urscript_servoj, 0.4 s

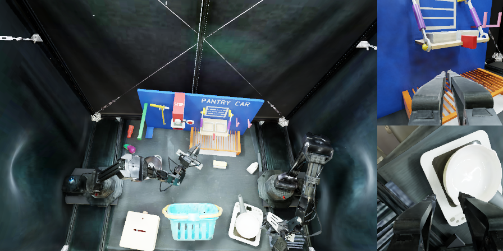R joints 79 -27 56 -30 48 43, -209 -345 107, -18 42 -89, 61 76 23, 30. L joints 3 37 21 -54 -82 27, 200 -38 151, 81 -55 20, -56 -83 1, 0. Camera -231 66 1244, 45 -4 -89, 1 -100 5
servoj([1.3711, -0.4780, 0.9839, -0.5259, 0.8453, 0.7534]) # right
rq_move(131) # right
servoj([0.0456, 0.6409, 0.3587, -0.9351, -1.4333, 0.4694]) # left
rq_move(255) # left

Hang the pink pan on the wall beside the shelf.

servoj([1.3482, -0.4239, 1.0176, -0.5851, 0.7446, 0.8140]) # right
rq_move(129) # right
